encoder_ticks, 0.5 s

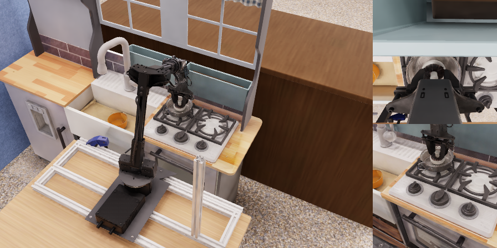R joints 9 22 6 -1 61 8, 358 47 63, 1 -1 -100, -1 -100 1, 33. Camera -512 -405 905, 64 31 -70, 45 -89 1
2151,2294,2121,2034,2739,2135,33

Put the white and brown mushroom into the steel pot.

2154,2225,2110,2033,2833,2139,48
